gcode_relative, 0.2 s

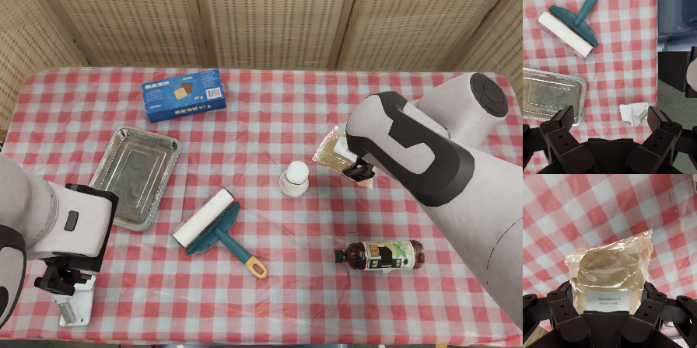R 578 -201 142, 10 31 -95, -91 41 3, 69. L 325 245 301, -1 1 -100, -100 3 1, 85. Camera 253 -19 860, 35 2 -94, 8 -100 1

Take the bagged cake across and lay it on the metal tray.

T1 G91 G1 X-4.3 Y14.9 Z-1.3 A1.7 B-0.5 C4.4 S69.0
T2 G91 G1 X17.1 Y-22.0 Z-2.1 A-2.0 B-0.8 C2.6 S84.9
